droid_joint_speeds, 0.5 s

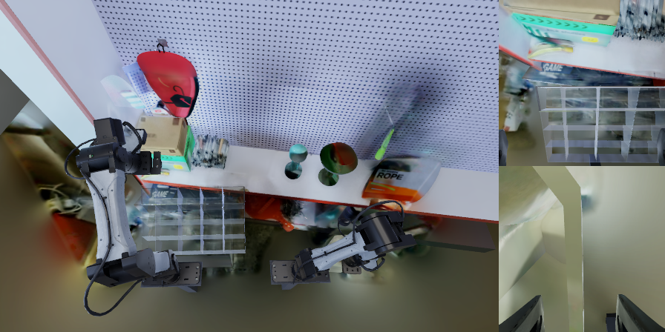R joints -78 120 27 13 0 18, 51 -465 197, 3 -17 -98, -99 9 -5, 49. L joints 13 76 99 -84 5 11, 273 278 651, 49 2 -87, 1 -100 -1, 97. Camera -155 -42 1314, 53 -1 -85, -2 -100 0

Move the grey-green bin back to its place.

[0.00, -0.36, -0.05, -0.31, 0.00, 0.00, 0.49, 0.00, 0.00, 0.00, 0.00, 0.00, 0.00, 0.00]
